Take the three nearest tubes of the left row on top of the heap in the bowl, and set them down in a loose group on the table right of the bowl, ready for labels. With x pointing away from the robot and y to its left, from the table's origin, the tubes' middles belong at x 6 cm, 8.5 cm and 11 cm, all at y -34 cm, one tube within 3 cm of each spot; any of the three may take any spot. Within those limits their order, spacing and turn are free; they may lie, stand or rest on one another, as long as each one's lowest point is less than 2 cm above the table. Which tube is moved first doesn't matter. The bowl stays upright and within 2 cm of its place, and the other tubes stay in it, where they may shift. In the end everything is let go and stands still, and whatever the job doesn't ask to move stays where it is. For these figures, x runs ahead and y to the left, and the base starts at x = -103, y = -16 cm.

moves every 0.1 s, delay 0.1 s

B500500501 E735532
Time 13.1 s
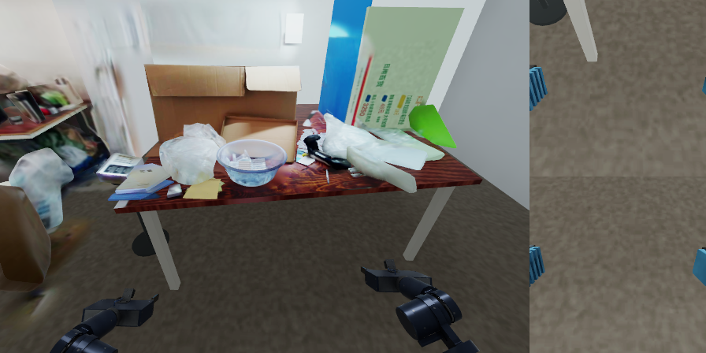C533 R603682375500567574600502498092e609641249 L398697361500569572600502498092e391644235 E509535

L503502499 E736532
L503502499 E693513
L502501499 E622501
E551500
E510500
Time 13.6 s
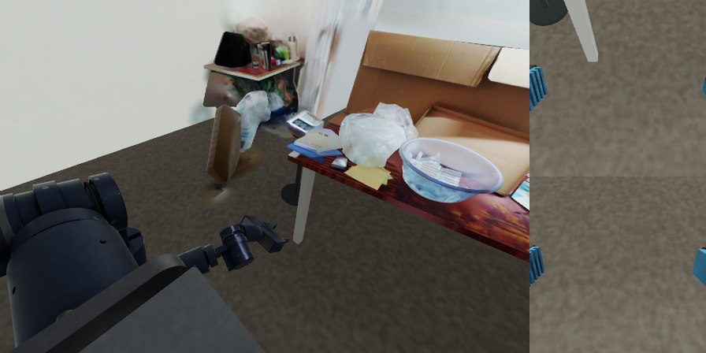C540 R672682260552567553570502429092e589641165 L515696392550569551570502429092e422643308 E545540

hold
L487490502499505505460
L475479505497509509460
L462469509496510510460
L455462511497511510467
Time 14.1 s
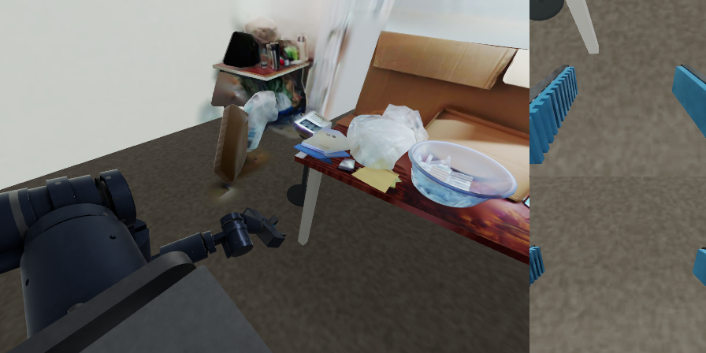C540 R673682254554567551568502426092e587641162 L514691392550575543561504421049e417640320 E547540

L452460512497511511481
L451460511497511511494
L452459511497511511500
L452459512496510511500
L452458512496510510500
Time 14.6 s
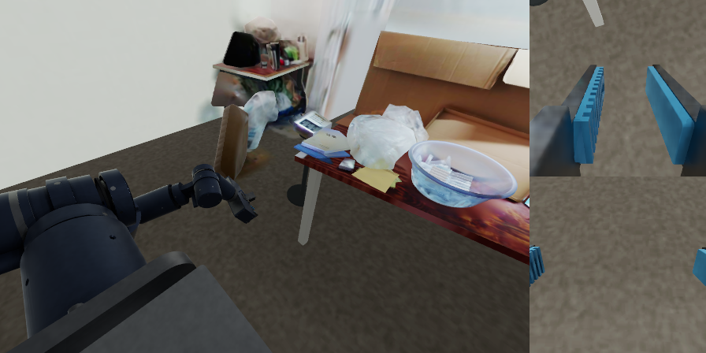C540 R673682254554567551568502426092e587641162 L488669398541587528542509410025e398623344 E547540

L452458512497511510500
L452459511497511510500
L452459511497510511500
L452459512497510511500
L452458512496510510500
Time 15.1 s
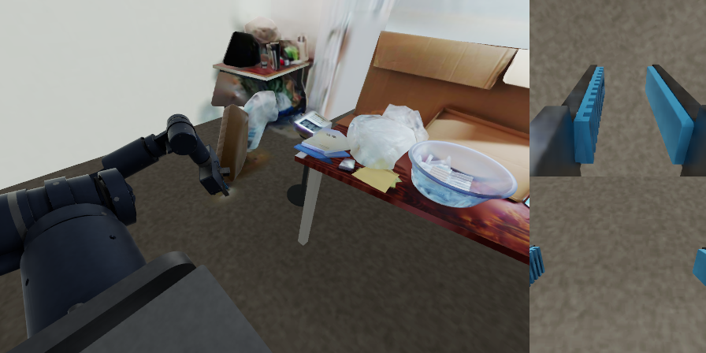C540 R673682254554567551568502426092e587641162 L460645404526596514518510402025e387598358 E547540

L452458511496510510500
L453458511497510510500
L457462511497510510500
L461465510497510510500
L471474507497510510500
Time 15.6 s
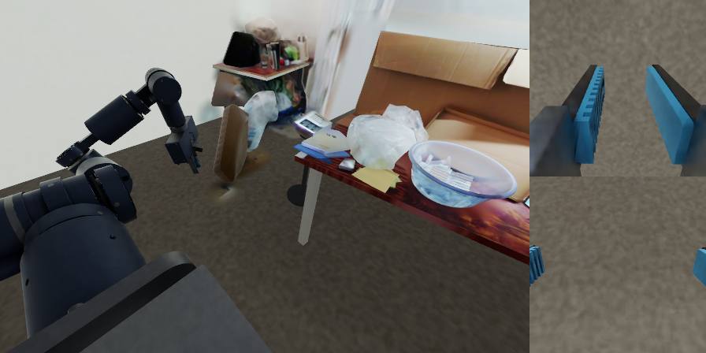C540 R673682254554567551568502426092e587641162 L437626409510599505499505400025e386582364 E547540

L480483504497510511500
L491492502498505506500
L498497501
hold
hold
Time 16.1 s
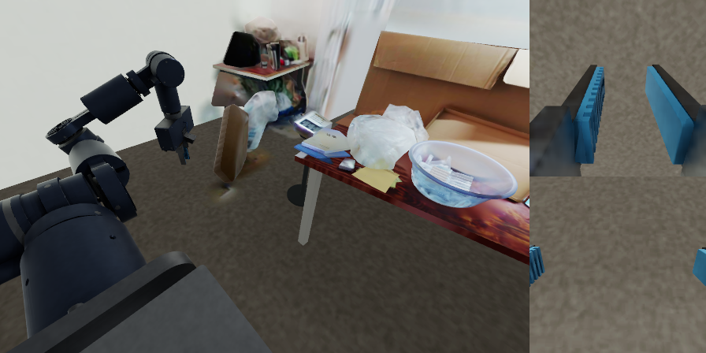C540 R673682254554567551568502426092e587641162 L430620411499600501488501401025e387570367 E547540

B505499495
B510499490
B515498485
B518498483
B520497481
B520497480
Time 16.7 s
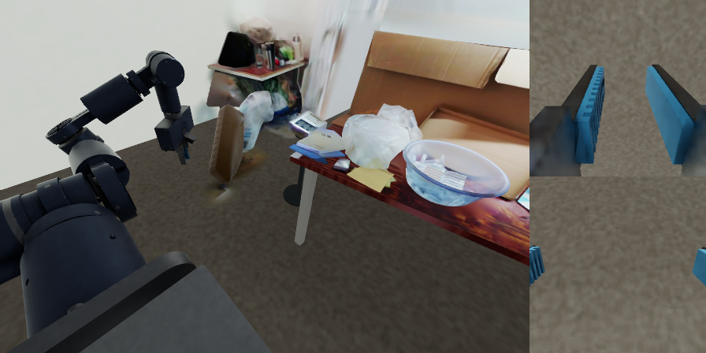C539 R672673256554567551567502426092e585632164 L431611414499600501488501401025e386561370 E547540

B520496480
B520496480
B520496480
B520497480
B520497481
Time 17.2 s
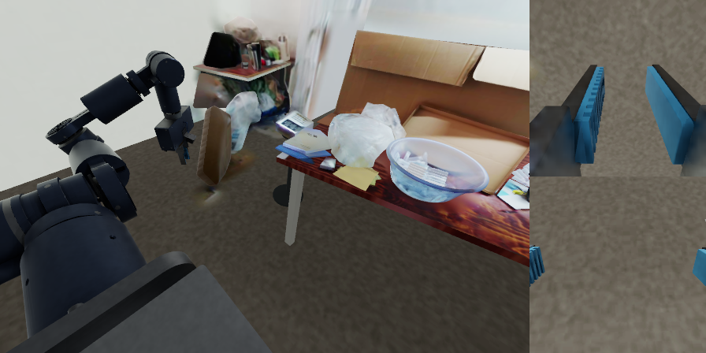C539 R676677253554567551567502426092e589636162 L434615412499600501487501401025e389565368 E547540

B520497481
B520496481
B520496480
B520496480
B520497480
